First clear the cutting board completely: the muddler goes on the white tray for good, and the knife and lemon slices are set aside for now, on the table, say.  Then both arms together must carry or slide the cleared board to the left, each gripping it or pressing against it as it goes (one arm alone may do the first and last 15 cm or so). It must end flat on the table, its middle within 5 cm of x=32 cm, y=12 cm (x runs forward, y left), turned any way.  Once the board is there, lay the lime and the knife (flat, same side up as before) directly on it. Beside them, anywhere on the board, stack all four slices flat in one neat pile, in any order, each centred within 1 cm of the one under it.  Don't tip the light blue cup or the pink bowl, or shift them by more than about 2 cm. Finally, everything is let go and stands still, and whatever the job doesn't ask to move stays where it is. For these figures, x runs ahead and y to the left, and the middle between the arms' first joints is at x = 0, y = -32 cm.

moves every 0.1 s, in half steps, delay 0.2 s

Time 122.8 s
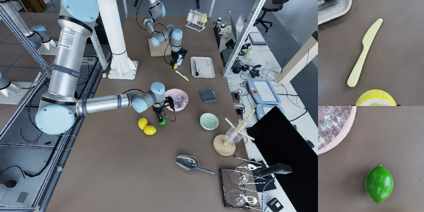C555 R494732384500600500525500403076 L529728524500600500456500410059

L450406644500490500490
L460424616500492500490
L457420624500490500490
L456416631500490500490
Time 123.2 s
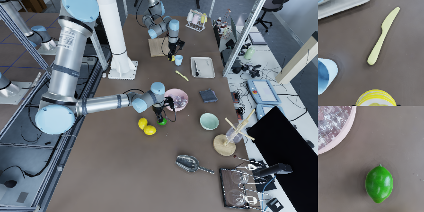C555 R494732384500600500525500403076 L523718539500600499459500409059

L450406644500488500490
L460424616500490500490
L457420622500490500490
L454416629500490500490
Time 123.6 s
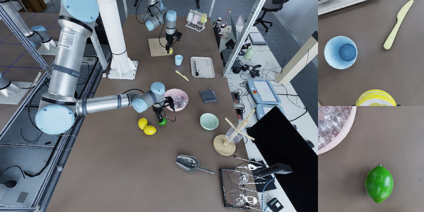C555 R494732384500600500525500403076 L518708554500600499463500407059

L450406644500490500490
L460424616500492500490
L457420622500492500490
L454416627500490500490
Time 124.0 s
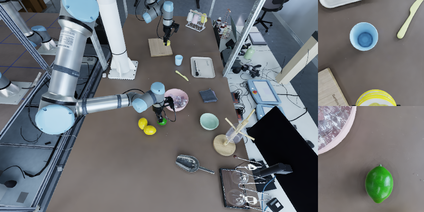C555 R494732384500600500525500403076 L513698569500600499467499406059

L463434602502492500490
L473452576502494500490
L484470546
L493484525
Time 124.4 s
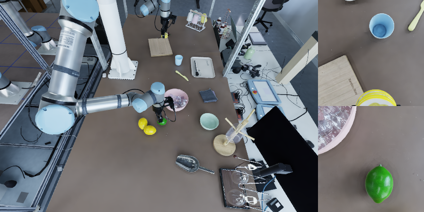C555 R494732384500600500525500403076 L508690581500600500470500405059

L498492514
L499496508
L501498504
hold
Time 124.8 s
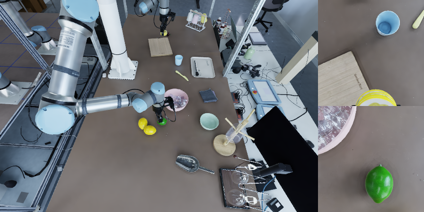C555 R494732384500600500525500403076 L507688584500600500470500404059

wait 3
L500508500
L499528508
L497556521500498500490
L493592537
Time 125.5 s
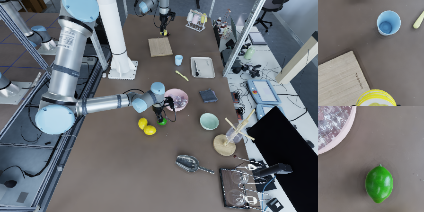C555 R494732384500600500525500403076 L507688585501600500471500404059

L487628556500496500490
L480656577
L470678601500494500490
L457690622500494500490
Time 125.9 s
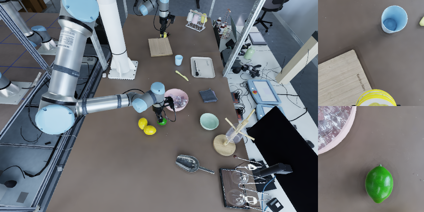C555 R494732384500600500525500403076 L506699590501600500472500404059

L446692644500492502490
L436686661500492502490
L427672673500492500490
L424652677500494500490
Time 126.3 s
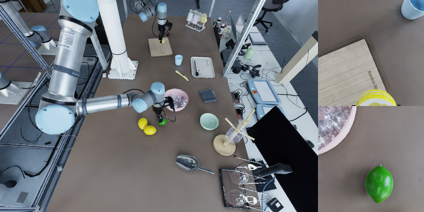C555 R494732384500600500525500403076 L501722604500600500474500403059

L423628673
L430602660500496500490
L439578637
L453554605
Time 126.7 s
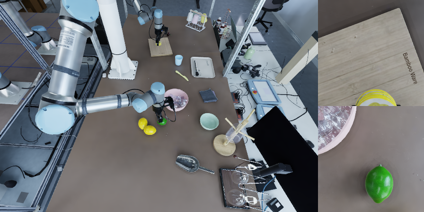C555 R494732384500600500525500403076 L493740625500600500477500403059

L468534569
L481520541
L489510522
L493506511
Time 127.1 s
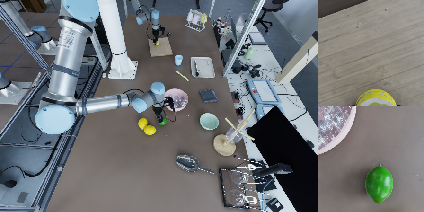C555 R494732384500600500525500403076 L488745636500600500477500403059

L497504504
hold
hold
L501498496
